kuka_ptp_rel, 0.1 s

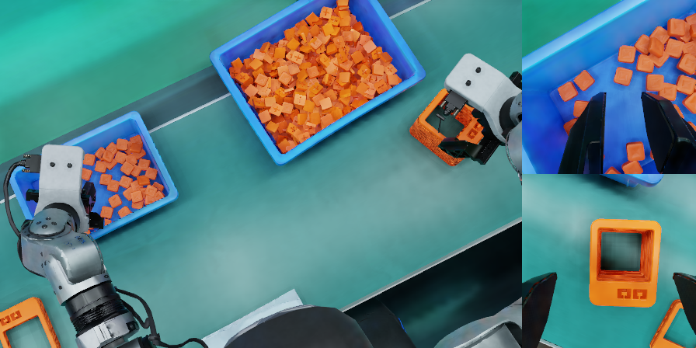R joints -18 -51 -11 9 -8 50 72, 242 -334 105, 33 19 -93, 44 -90 -3, 82. L joints -50 12 11 35 34 43 -44, 384 164 45, 52 -22 -83, -47 -88 -7, 26. Camera 115 14 1029, 18 -8 -98, -41 -91 0

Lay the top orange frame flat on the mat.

R: PTP_REL {A1 -0.62, A2 0.11, A3 0.38, A4 1.09, A5 -0.11, A6 -0.35, A7 -0.21}
L: PTP_REL {A1 -0.24, A2 -0.01, A3 0.18, A4 1.08, A5 -0.18, A6 -0.76, A7 0.51}
L: GRIP(24.8)
